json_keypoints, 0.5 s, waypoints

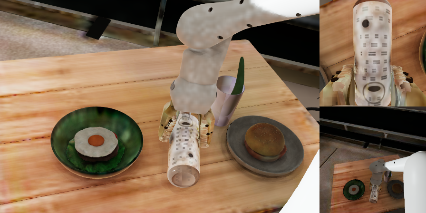R 474 -43 46, -25 7 -97, 26 96 0, 70. Camera -110 220 704, 71 -24 -67, -20 -97 13
{"arm": {"points": [504.1, -51.8, 162.2, 462.1, -86.9, 46.3, 485.8, 0.0, 46.4]}}

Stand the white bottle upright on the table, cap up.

{"arm": {"points": [494.6, -57.9, 178.2, 470.4, -71.3, 57.5, 482.5, -12.4, 63.7]}}
